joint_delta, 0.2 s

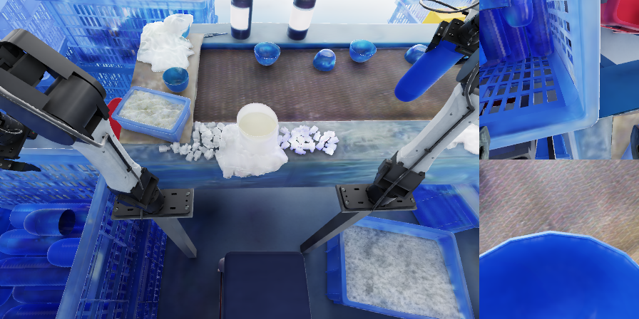R joints -34 107 104 -65 -6 -2, 369 -538 192, 36 -11 -93, -50 -86 -9, 87. L joints 74 90 72 -73 9 -7, 101 560 125, 15 -6 -99, 97 -16 15, 97. Camera -245 108 665, 49 -5 -87, -4 -100 3

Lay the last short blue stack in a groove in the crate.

R521358384598430476486 L425468503461539423501
